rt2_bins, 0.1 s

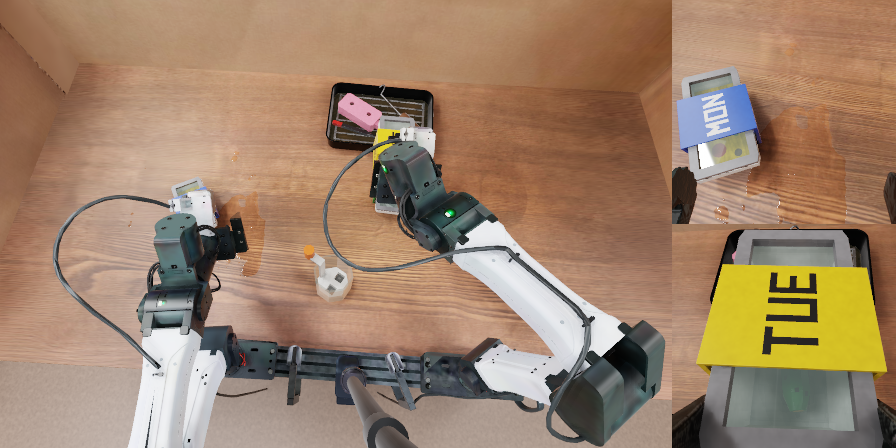R 345 -67 230, 77 6 -64, 2 -100 -6, 70. L 246 281 164, 79 10 -60, 15 -99 3, 94. Camera -19 39 858, 37 1 -93, 6 -100 1

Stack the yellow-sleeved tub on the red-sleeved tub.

0 128 128 127 128 127 128 174 129 131 126 129 128 132 0
